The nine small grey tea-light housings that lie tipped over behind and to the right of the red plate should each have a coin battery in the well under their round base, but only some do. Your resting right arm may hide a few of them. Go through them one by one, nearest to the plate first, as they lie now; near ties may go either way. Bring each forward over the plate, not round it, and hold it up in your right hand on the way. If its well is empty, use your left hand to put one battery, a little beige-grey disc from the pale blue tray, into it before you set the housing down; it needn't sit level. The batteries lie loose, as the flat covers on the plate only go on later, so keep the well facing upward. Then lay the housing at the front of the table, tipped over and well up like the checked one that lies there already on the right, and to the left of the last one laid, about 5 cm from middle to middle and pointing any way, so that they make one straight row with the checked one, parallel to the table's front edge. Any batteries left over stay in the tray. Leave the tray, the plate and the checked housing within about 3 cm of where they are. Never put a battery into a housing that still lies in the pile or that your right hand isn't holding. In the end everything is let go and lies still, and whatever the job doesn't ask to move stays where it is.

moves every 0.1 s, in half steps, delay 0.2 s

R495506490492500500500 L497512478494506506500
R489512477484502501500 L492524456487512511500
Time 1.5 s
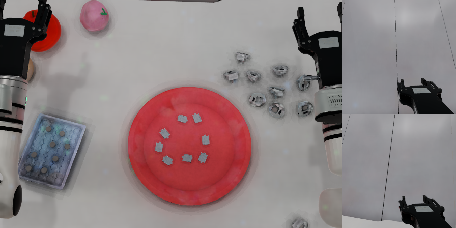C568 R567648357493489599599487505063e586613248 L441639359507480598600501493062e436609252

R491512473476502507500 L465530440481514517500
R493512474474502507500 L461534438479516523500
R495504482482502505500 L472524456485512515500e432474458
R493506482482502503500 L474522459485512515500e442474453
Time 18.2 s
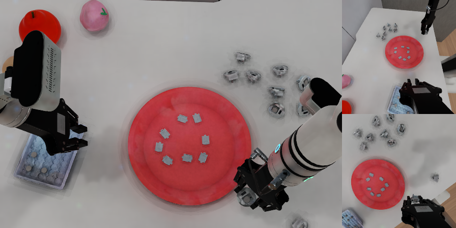C568 R535675279480597489570507429031e594602259 L463666304542591502512497401019e403567261

R536518468511486477490 L444526505499486510500
R529518474511486477490 L448526505499486510500
R525518477513488477490 L456524506500486508500
R519518479513486477490 L458524504500486508500
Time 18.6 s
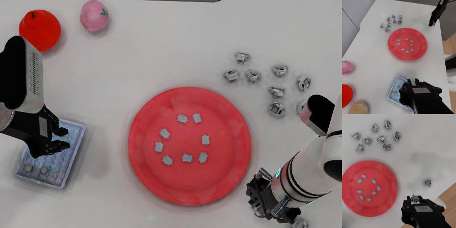C568 R543678275497600498576501435031e593604259 L454670304537593505520497402019e402567259

R515520481511486477490 L464522504500486508500
R513520483511486477490 L466522504500486508500e502492504
R511520487511488479490 L472522504499486510500e504492508
R509520488509490482490 L477518511500486508500
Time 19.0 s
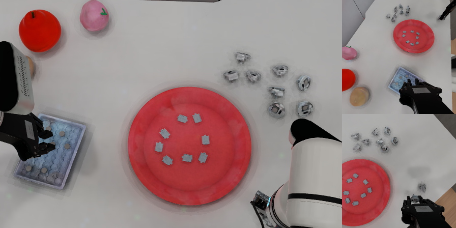C568 R547682272514599508581493441031e587606259 L446676304531595507530497405019e401567258

R506520492505494490490 L485516511502490508500
R504520494 L486520503500488508500
R504520498 L494518506500490508500
R502520498e500494506 L494518506500490508500
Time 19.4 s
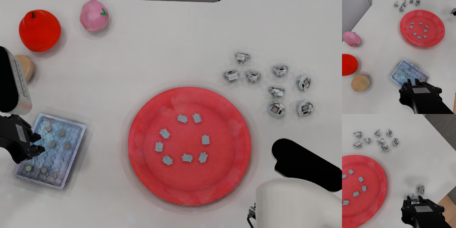C568 R548686271521597513583490445031e583607259 L442679305524597509541498409019e402567260

R502518498e499494510 L500516506502492506500
R504514502 L502514506502494504500
R504508500 L504508504
R502506500 L504508504
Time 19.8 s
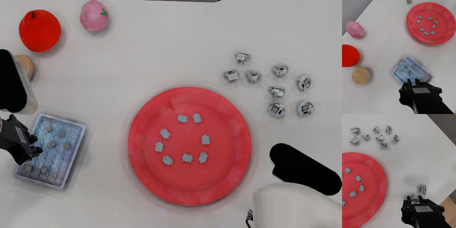C568 R548690270521597513583490445031e583607259 L440683305519598510548500412019e403567261

R502508500 L500512504
R502508500 L500514502
R500506500 L500514500
R500504500500500500514e497494510 L502510498
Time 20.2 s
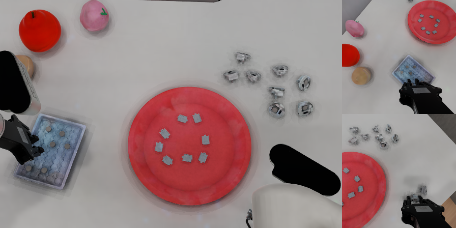C568 R549691270521597513583490445031e583607259 L439685306518598510547501412019e404568262

R500502498500500500510e497492510 L502506498
R504500502500500498507
hold
hold
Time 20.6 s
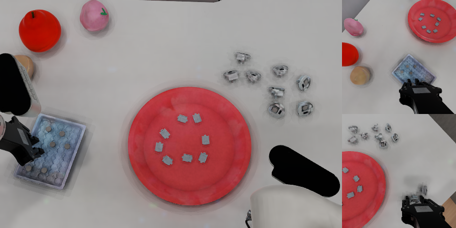C568 R549691270521597513583490445040e583606260 L439686305518598510548500412019e404569261

hold
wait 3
R494474498
R490448497
R483440513502494502500
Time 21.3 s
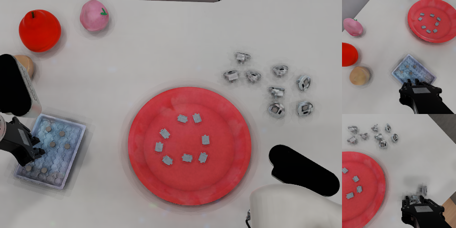C568 R549690270522597513582488444040e582606261 L440686305519598510547500412019e404570261

R482444529504490502500
R483458551504488502500
R484472565504486502500e498460540
R493484554504490500500e500466532
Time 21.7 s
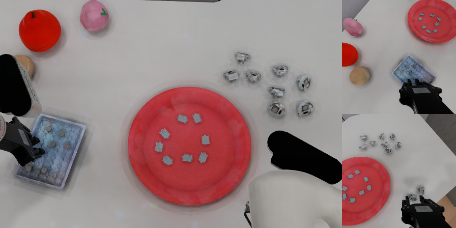C568 R545679275520597515586490450040e581602265 L440686305519598510547500412019e404570261

R495490558504490500500
R492494566502488500500
R495494560504492500500
R495498558504492500500
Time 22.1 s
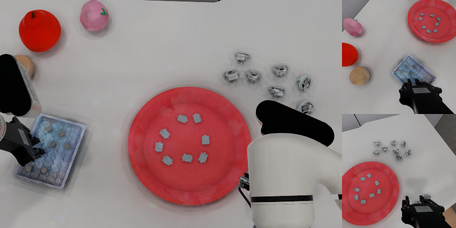C568 R543677287518597518590491458040e580596271 L440686305519598510547500412019e404570261

R490500566504490502500
R495498558504494502500
R495498556502492500500
R492498566502488500500
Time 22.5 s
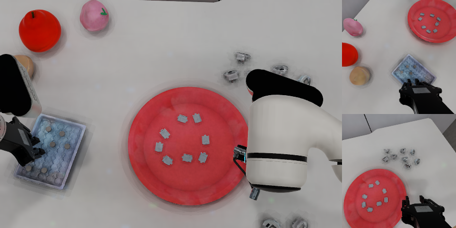C568 R542676298516596522593493463040e580593274 L440686305519598510547500412019e404570261

R495496558504492502500
R495498558504492502500
R492500566504486500500
R495498548504492500500
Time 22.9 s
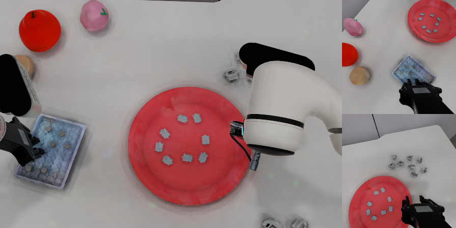C568 R540676309513596523596494472040e579589276 L440686305519598510547500412019e404570261

R496498542504494500500
R493498552502488502500
R493498560504486502500
R495500558506486502500
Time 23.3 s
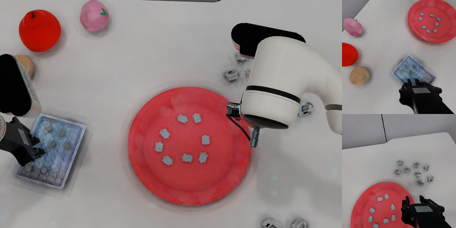C568 R538676320510596527598495480040e577587277 L440686305519598510547500412019e404570261

R493502550504484502500
R495502546504486502500
R498502544504486500500
R496504540504486500500
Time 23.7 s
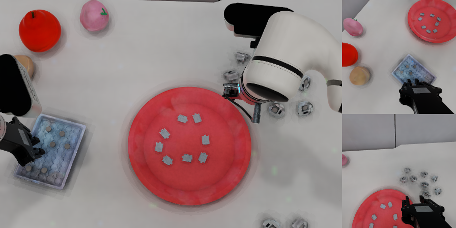C568 R537677330506595530600497492040e576586278 L440686305519598510547500412019e404570261

R494506534504486502500
R494508530504486502500
R497510526504486502500
R497512522504484502500
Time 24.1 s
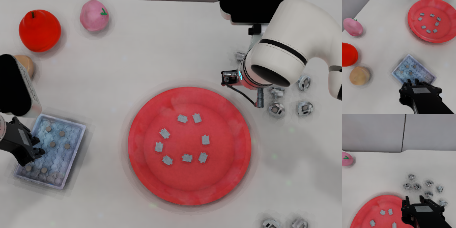C568 R536678337502594533600497503040e576585279 L440686305519598510547500412019e404570261

R497514518504484502500
R499514516504486502500
R501516512502486500500
R501516510502486500500
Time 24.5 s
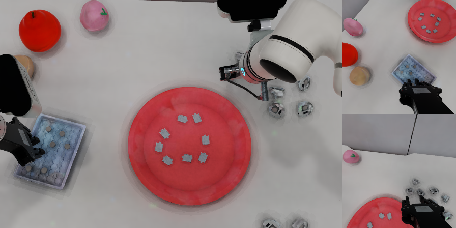C568 R534680341496593536599498515040e576586278 L440686305519598510547500412019e404570261

R502510506502492502500
R502510504502492502500
R500512504502488500500
R502512504502492500500
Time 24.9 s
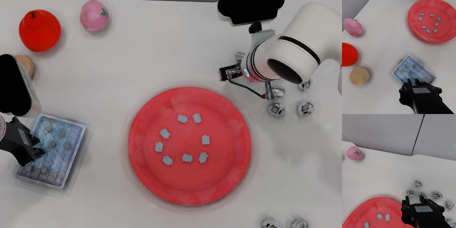C568 R534682343492593537597499524040e577587277 L440686305519598510547500412019e404570261

R502514502
R500510500
R500504500
hold
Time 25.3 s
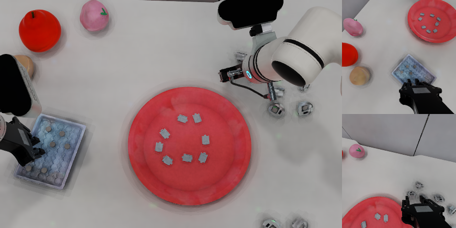C568 R534684343491592537596499527040e577588277 L440686305519598510547500412019e404570261

hold
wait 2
R500504502 L508502504
R500508504 L518506509
R498510504 L523506513
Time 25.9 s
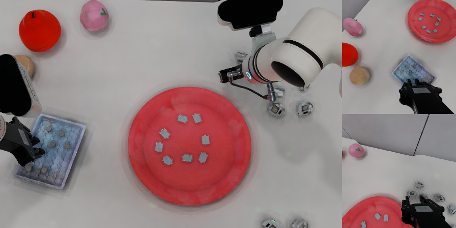C568 R534684344491592537596499527040e577588277 L440686305519598510548500412019e405570262

R498508504 L523506513
R498508504 L521506511
R498508504 L522508509
R496510504 L518508507
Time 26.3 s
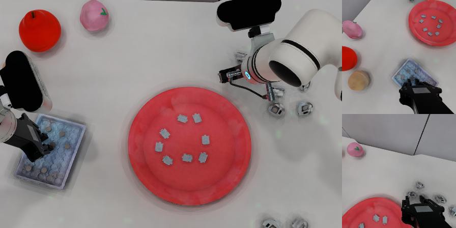C568 R534686345491592537596498527040e575589277 L444687308519598511548500412019e407572264

R496508504 L516510507
R496508504 L508508504
R498508504500502500500 L504506500
R498510504 L500504500
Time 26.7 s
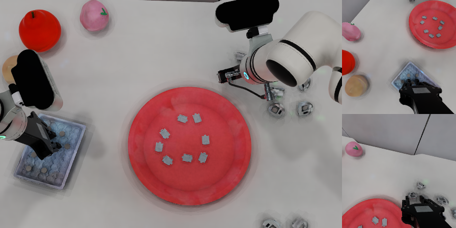C568 R534688345491592537596498527040e573590276 L447689309519598511548500412019e409573266

R496510504 L500504500
R498510504 L500504500
R498512504 L500504500
R498512504
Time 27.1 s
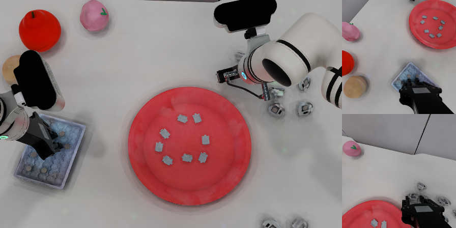C568 R534690346492592537596498526040e570590276 L447690309519598511547500412019e409574266

R496510504 L500504498
R498506504500502502478 L500504498498498502481
R498502502500502500478 L500502498498498502481
R500500500500500500486 L500500500500500500491
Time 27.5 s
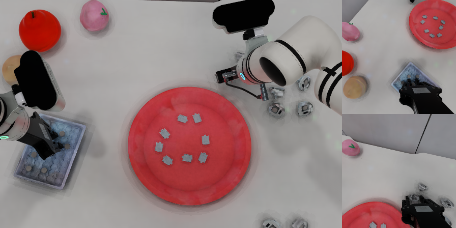C568 R533692347491592537597499526033e567591276 L447691309518598510548500412010e410574266

R498500498500500500488 L500500500500502500492
R500500500500500500488 L500500500500500500492
R502500500500500500488 L500500500500500500492
hold
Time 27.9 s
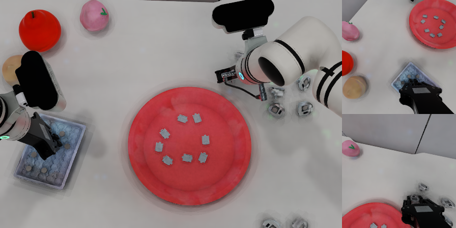C568 R533692347491592537597499526031e567591276 L447691309518598510548500412009e410574266

hold
hold
hold
R498480498 L502478500
